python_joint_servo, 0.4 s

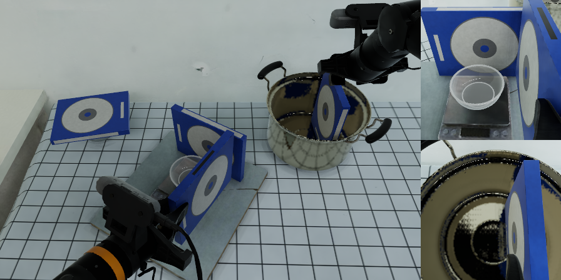R joints 6 114 -98 -6 45 11, 519 -245 215, 57 1 -82, 2 -100 0, 44. L joints -53 84 -18 -31 -43 16, 271 68 166, 78 -50 -37, -54 -84 0, 15. Camera 4 0 620, 67 2 -75, 0 -100 -3
right.servo_j([0.113, 1.997, -1.714, -0.106, 0.783, 0.193])
right.gripper.move(0.044)
left.servo_j([-0.933, 1.466, -0.310, -0.536, -0.747, 0.277])
left.gripper.move(0.015)

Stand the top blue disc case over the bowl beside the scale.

left.servo_j([-0.895, 1.629, -0.286, -0.402, -0.937, 0.130])
left.gripper.move(0.000)
